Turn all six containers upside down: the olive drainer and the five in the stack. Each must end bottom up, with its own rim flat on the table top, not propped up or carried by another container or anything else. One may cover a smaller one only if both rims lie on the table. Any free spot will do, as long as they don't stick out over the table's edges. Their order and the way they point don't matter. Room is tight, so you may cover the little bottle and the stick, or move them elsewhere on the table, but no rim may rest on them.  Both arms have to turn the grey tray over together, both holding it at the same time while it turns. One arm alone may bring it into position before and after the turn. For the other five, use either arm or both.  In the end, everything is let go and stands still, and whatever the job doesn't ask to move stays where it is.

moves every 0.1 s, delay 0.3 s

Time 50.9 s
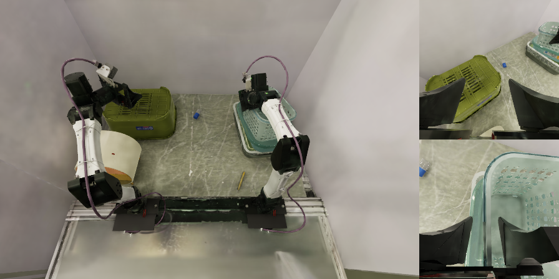C558 R556683421491572569596488526051 L425641401553518583584499446089

R500495499
R500495499
R500495499
R500495499
R500497499
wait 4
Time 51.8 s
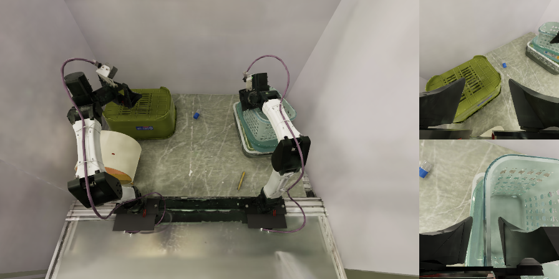C558 R556682421490571570596488526051 L425640401553518583584499446089

R500501501500500500460
R500501501500500500460
R500501501500500500462
R500501500500500500487
R499501500500500500489
R499501500500500500489
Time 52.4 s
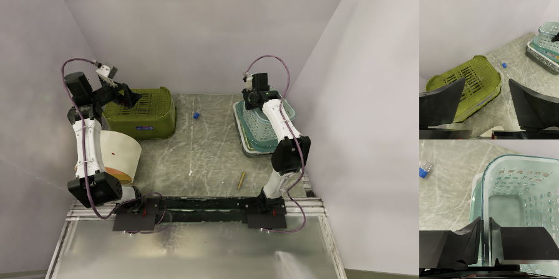C558 R556682421490571570596488525012 L425640401553518583584499446089

R499501500499500500489
R499486498
R499471495
R499451491502500500490
R500437490507500501490
R501431487510501501490
R502429481511501502490
R502420477514501503490
